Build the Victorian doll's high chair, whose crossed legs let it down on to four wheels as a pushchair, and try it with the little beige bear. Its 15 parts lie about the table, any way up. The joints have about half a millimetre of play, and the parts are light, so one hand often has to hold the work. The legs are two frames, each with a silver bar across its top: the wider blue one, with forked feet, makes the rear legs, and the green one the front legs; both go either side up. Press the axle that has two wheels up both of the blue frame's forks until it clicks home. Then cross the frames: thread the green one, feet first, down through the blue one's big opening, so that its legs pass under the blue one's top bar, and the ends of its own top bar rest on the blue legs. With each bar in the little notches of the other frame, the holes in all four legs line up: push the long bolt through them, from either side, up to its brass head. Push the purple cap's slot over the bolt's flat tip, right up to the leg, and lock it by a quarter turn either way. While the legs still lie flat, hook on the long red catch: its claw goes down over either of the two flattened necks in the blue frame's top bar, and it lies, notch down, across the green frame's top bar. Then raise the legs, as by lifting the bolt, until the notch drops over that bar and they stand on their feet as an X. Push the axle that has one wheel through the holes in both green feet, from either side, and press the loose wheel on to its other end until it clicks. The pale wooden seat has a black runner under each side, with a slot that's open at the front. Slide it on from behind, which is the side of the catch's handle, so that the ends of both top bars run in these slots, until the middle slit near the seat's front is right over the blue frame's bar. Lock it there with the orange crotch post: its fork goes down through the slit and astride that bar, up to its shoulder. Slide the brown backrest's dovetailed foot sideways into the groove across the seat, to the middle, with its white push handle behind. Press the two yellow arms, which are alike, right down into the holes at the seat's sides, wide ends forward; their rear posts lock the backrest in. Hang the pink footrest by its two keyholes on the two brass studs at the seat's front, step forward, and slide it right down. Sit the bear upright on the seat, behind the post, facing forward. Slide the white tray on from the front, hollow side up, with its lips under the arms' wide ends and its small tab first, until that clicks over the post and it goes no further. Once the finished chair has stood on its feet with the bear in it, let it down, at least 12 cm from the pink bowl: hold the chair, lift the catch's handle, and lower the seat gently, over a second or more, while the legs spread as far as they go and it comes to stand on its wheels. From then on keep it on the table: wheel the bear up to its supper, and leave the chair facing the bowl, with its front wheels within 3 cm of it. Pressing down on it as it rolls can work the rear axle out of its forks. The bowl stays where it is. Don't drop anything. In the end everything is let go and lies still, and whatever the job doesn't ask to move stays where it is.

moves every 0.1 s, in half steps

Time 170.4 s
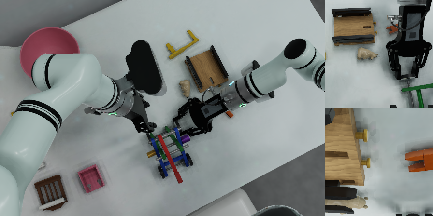C576 R509731294429564471542506410032e585642284 L492706295533594502532492406044e451605247

L508506497499502502500
L505502498
hold
hold
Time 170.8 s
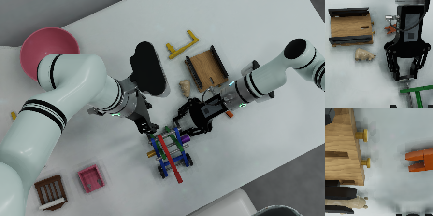C576 R509731294429564471542506410032e584642284 L493706295532595502531491405044e451606247

hold
R500498500495504506490 L478486511505498496500
R498496499491506513490 L458474521509496491500
R497498501493506510490 L438470534513492484500
R494498499495502504490 L437470535515492479500
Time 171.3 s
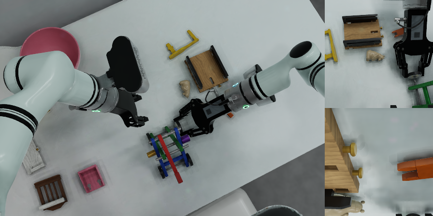C576 R509731294424559471539505408032e577642284 L486702299540591509531495405044e445606243

R496498503 L445480528511490483500
L461508502514488480500
L476532481518490473500
L483552458514490478500
